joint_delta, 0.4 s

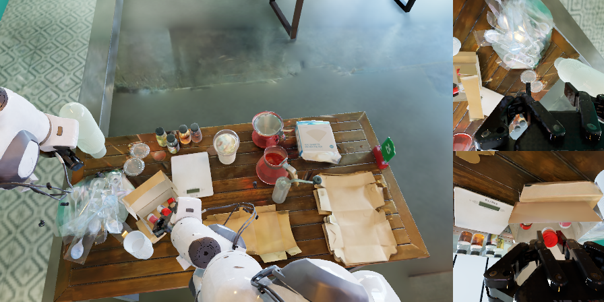R joints -78 -29 135 -144 1 203 27, 370 191 122, 54 40 -74, -60 80 0, 27. L joints -44 -34 53 -136 34 125 36, 483 419 322, 24 6 -97, 72 66 22, 58. Camera 44 9 1053, 50 -2 -87, -7 -100 -2

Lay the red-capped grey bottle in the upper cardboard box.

R462473531525486509516473 L500500500500500500500499
